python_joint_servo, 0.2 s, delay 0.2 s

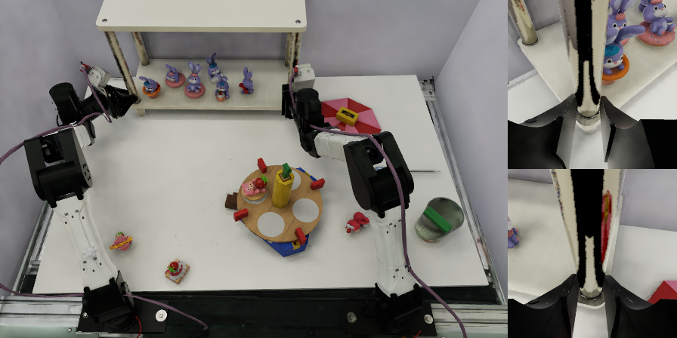R joints 22 131 85 33 10 3, 598 -97 93, 96 19 -21, 19 -98 0, 25. L joints 20 138 93 36 60 7, 599 375 98, 76 -64 -8, -64 -77 1, 25. Camera -178 -6 942, 53 1 -85, 1 -100 -1
right.servo_j([0.388, 2.281, 1.480, 0.574, 0.182, 0.045])
right.gripper.move(0.025)
left.servo_j([0.354, 2.401, 1.617, 0.631, 1.050, 0.122])
left.gripper.move(0.025)

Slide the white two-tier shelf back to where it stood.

right.servo_j([0.410, 2.196, 1.331, 0.637, 0.211, 0.057])
right.gripper.move(0.012)
left.servo_j([0.369, 2.299, 1.435, 0.703, 1.056, 0.135])
left.gripper.move(0.012)
